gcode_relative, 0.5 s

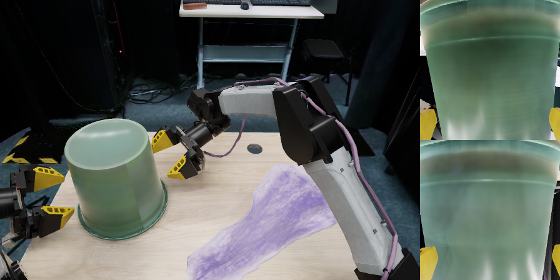R 318 102 99, -48 80 -36, -86 -52 -1, 94. L 207 300 104, 50 -79 -37, 85 52 4, 93. Camera -168 9 563, 77 -3 -63, -2 -100 2

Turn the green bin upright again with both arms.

T1 G91 G1 X-0.3 Y0.0 Z0.4 A0.0 B0.0 C0.0 S94.4
T2 G91 G1 X0.2 Y-0.5 Z0.5 A0.1 B-0.1 C0.1 S94.0
